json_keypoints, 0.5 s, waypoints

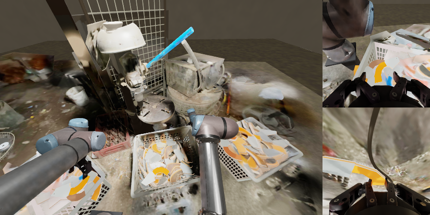R 664 -337 22, -50 -34 -80, 57 -82 0, 44. L 211 488 362, -53 16 -83, 25 97 3, 88. Camera 76 5 1016, 72 5 -69, 5 -100 -3
{"right": {"points": [723.1, -295.5, 118.1, 645.6, -310.4, 22.3, 681.8, -362.7, 22.3]}, "left": {"points": [274.4, 468.3, 462.1, 224.0, 540.1, 364.2, 197.2, 435.9, 360.7]}}

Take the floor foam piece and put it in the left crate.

{"right": {"points": [724.4, -295.7, 149.4, 657.0, -326.6, 54.3, 670.4, -346.5, 54.3]}, "left": {"points": [274.8, 469.5, 463.2, 224.4, 540.7, 364.8, 198.1, 436.4, 361.6]}}
